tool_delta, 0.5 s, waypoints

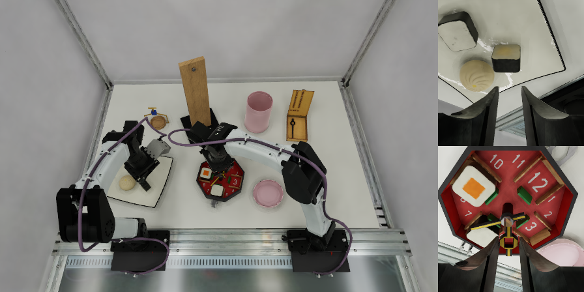R -19 868 386, -9 98 18, 86 -1 52, 21. L -311 871 368, 6 100 5, 70 -1 -71, 27. Camera 970, -3 87 49, 100 3 0

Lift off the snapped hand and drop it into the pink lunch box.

R507498491501503500479 L500500500500500500501
